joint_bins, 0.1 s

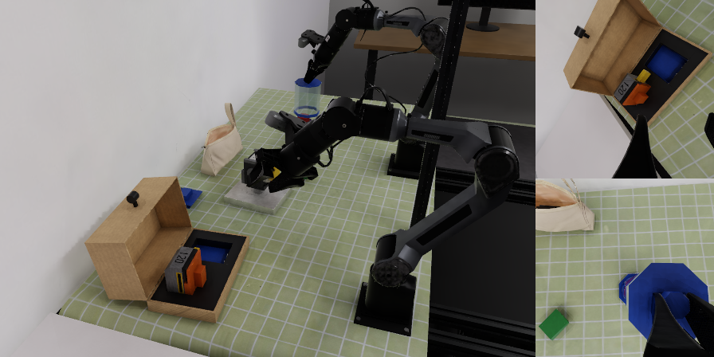R joints -13 80 -70 3 56 -11, 338 -371 235, 50 -5 -86, -8 -100 1, 22. L joints 0 56 -52 0 48 53, 260 309 256, 70 -3 -71, -56 -64 -53, 50. Camera 0 1059 745, 27 -81 -52, -95 -32 0

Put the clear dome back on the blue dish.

130 129 128 128 128 129 0 128 128 128 128 128 128 129
